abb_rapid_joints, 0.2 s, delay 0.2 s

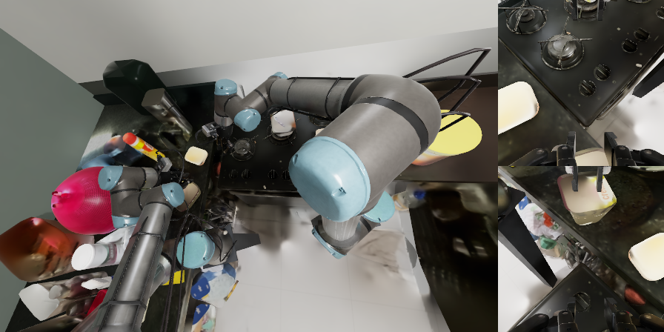R joints 115 -74 104 -119 -63 89, 392 161 252, -20 41 -89, 90 43 -1, 36. L joints 90 -117 144 -128 -111 -118, 305 342 255, 17 -36 -92, -90 -43 0, 35. Camera -28 -22 954, 40 10 -91, -23 -95 -20
T_ROB_R: MoveAbsJ [115.3,-74.1,104.1,-119.4,-62.9,89.4], vmax, fine, tool0;
T_ROB_R: g_MoveTo 35.7;
T_ROB_L: MoveAbsJ [89.6,-116.6,143.6,-127.9,-110.8,-117.8], vmax, fine, tool0;
T_ROB_L: g_MoveTo 35.2;

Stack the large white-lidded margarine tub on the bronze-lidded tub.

T_ROB_R: MoveAbsJ [97.8,-81.2,115.2,-120.8,-63.1,83.8], vmax, fine, tool0;
T_ROB_R: g_MoveTo 38.6;
T_ROB_L: MoveAbsJ [69.1,-98.5,136.9,-143.0,-110.3,-126.9], vmax, fine, tool0;
T_ROB_L: g_MoveTo 40.5;
